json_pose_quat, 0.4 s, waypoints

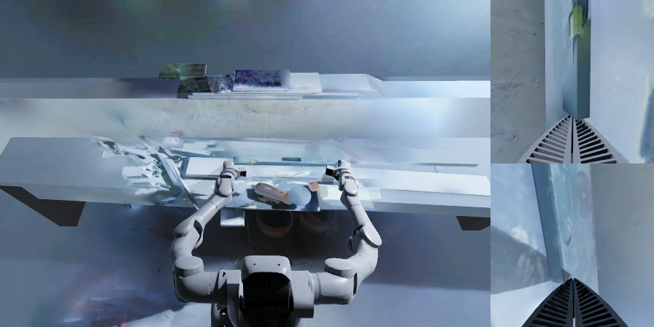R 773 -487 71, 79 -18 -59, 58 -11 81, 0. L 787 155 64, 81 -1 -59, -59 2 -81, 0. Camera -145 35 1451, 55 2 -83, 1 -100 -2
{"right": {"position": [0.773, -0.487, 0.071], "rotation": [0.357, 0.692, 0.562, 0.280], "gripper": 0.000}, "left": {"position": [0.787, 0.155, 0.064], "rotation": [0.321, -0.623, 0.639, -0.318], "gripper": 0.000}}

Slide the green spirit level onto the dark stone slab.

{"right": {"position": [0.735, -0.476, 0.066], "rotation": [0.326, 0.690, 0.586, 0.274]}, "left": {"position": [0.724, 0.150, 0.064], "rotation": [0.299, -0.635, 0.645, -0.300]}}
